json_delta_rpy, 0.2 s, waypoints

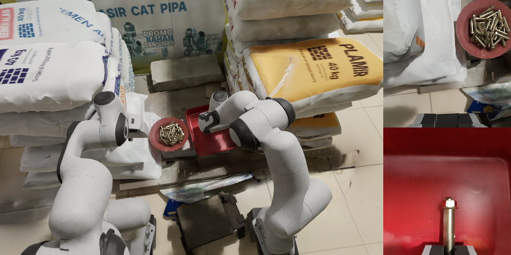R 564 -108 126, 13 0 -99, 19 -98 2, 9. L 317 308 422, 0 0 -100, -5 -100 0, 17. Camera -152 43 1302, 50 -1 -87, -5 -100 -2

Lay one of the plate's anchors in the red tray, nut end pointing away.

{"right": {"position": {"x": 0.1, "y": 1.5, "z": -1.0}, "rotation": {"roll": 1.5, "pitch": -0.2, "yaw": 1.0}, "grip": 0.05}, "left": {"position": {"x": -0.1, "y": 0.0, "z": 0.0}, "grip": 0.23}}
